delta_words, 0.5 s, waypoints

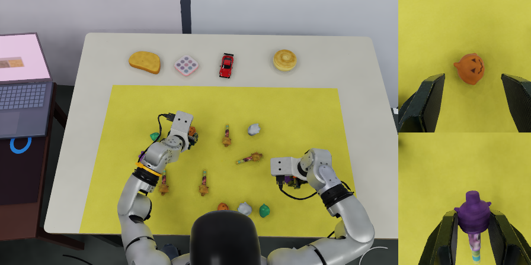R 271 923 281, -17 99 -1, 7 2 100, 26. L -35 910 432, 25 71 66, 94 -2 -34, 51. Camera 972, 0 90 43, 100 0 0

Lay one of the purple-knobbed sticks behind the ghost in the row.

R left 59 up 4 near 7 tipnear 1 ccw 37 tipleft 1 close 26 L right 0 open 1
